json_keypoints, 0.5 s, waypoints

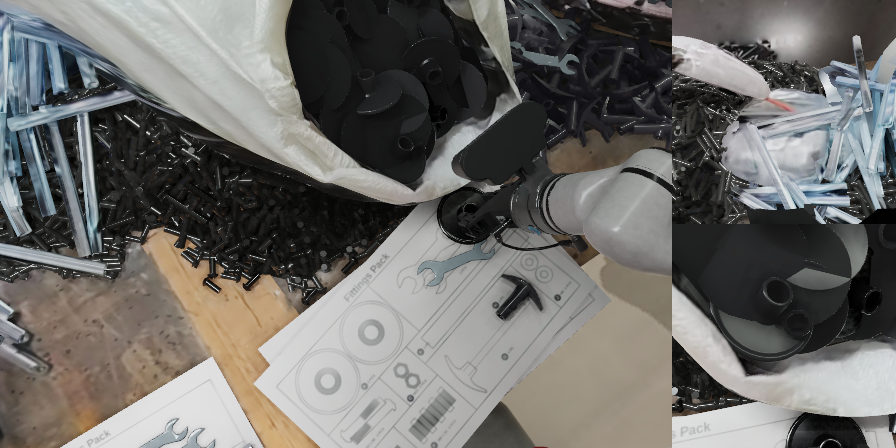R 298 -268 52, 34 3 -94, 10 -100 0, 33. L 529 317 183, 80 -23 -56, -28 -96 0, 62. Camera 176 28 931, 23 -16 -96, -57 -82 0
{"right": {"points": [257.5, -271.9, 164.4, 295.8, -241.9, 51.5, 301.0, -294.9, 51.7]}, "left": {"points": [434.0, 344.3, 249.9, 518.1, 277.3, 182.7, 540.9, 356.0, 182.8]}}

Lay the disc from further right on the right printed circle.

{"right": {"points": [263.3, -268.5, 151.3, 301.8, -237.4, 38.7, 307.4, -291.1, 38.7]}}
